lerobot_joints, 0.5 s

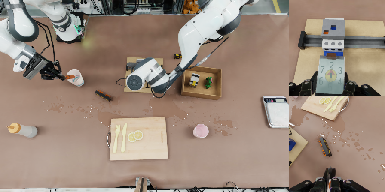R joints 11 -14 -9 -152 50 142 -69, 448 -425 213, 20 51 -84, 57 -76 -33, 5. L joints -28 58 -31 -70 5 104 131, 379 -16 57, -48 1 -87, 4 100 -1, 46. Camera 860 27 1056, -34 -1 -94, 0 100 -1
{"right_j1.pos": 10.7, "right_j2.pos": -14.2, "right_j3.pos": -9.1, "right_j4.pos": -152.0, "right_j5.pos": 49.8, "right_j6.pos": 141.8, "right_j7.pos": -68.6, "right_grip.pos": 6, "left_j1.pos": -28.1, "left_j2.pos": 58.5, "left_j3.pos": -31.4, "left_j4.pos": -70.0, "left_j5.pos": 5.3, "left_j6.pos": 104.4, "left_j7.pos": 130.7, "left_grip.pos": 53}

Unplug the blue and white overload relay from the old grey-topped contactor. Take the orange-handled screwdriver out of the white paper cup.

{"right_j1.pos": 8.9, "right_j2.pos": -17.9, "right_j3.pos": -7.6, "right_j4.pos": -150.0, "right_j5.pos": 43.5, "right_j6.pos": 137.9, "right_j7.pos": -60.6, "right_grip.pos": 0, "left_j1.pos": -28.3, "left_j2.pos": 58.8, "left_j3.pos": -31.5, "left_j4.pos": -70.0, "left_j5.pos": 5.1, "left_j6.pos": 103.6, "left_j7.pos": 130.7, "left_grip.pos": 6}
